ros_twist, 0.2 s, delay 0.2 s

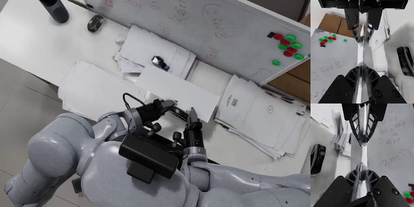R 265 -68 211, 87 39 -31, 34 -1 94, 8. L 267 6 212, 75 -60 -28, -34 1 -94, 9. Camera 89 -1 1148, 15 7 -99, 43 -90 0

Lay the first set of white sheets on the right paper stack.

right_twist: {linear: {x: 0.000, y: -0.001, z: -0.003}, angular: {x: 0.00, y: 0.00, z: 0.00}}
right_gripper: {position: 0.000}
left_twist: {linear: {x: 0.000, y: 0.000, z: 0.000}, angular: {x: 0.00, y: 0.00, z: 0.00}}
left_gripper: {position: 0.049}
